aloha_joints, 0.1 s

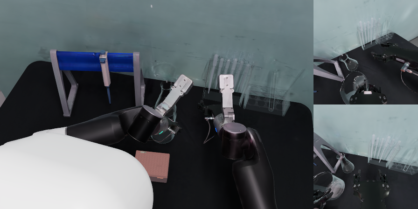R joints 34 24 -31 -85 42 41 -13, 639 -113 160, 83 28 -48, 32 -95 0, 68. L joints -57 19 65 -90 -95 47 60, 538 0 138, 62 -17 -76, -37 -92 -10, 7. Camera -31 -109 983, 59 17 -79, 28 -96 0
[-0.992, 0.337, 1.139, -1.577, -1.665, 0.824, 1.051, 0.11, 0.601, 0.418, -0.547, -1.489, 0.739, 0.714, -0.234, 0.98]

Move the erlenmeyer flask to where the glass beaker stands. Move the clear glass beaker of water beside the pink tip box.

[-1.010, 0.286, 1.165, -1.543, -1.641, 0.835, 1.031, 0.00, 0.586, 0.455, -0.504, -1.503, 0.762, 0.739, -0.243, 1.00]
